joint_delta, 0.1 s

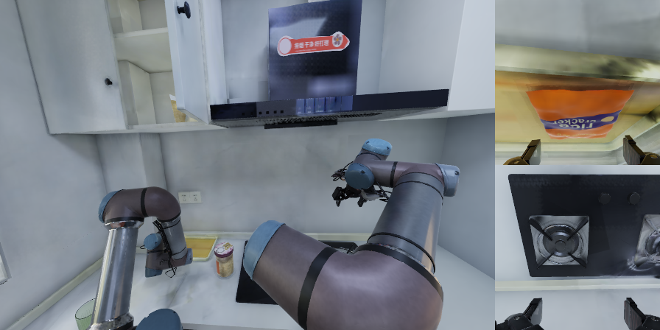R joints 44 -126 111 -95 -70 -40, 377 -371 413, 49 1 -87, 2 100 2, 88. L joints 109 -52 122 -211 -98 8, 594 610 45, 78 11 -62, -14 99 0, 88. Camera -336 6 731, 98 9 -17, 9 -100 -5

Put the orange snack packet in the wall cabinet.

L498509500491501499500
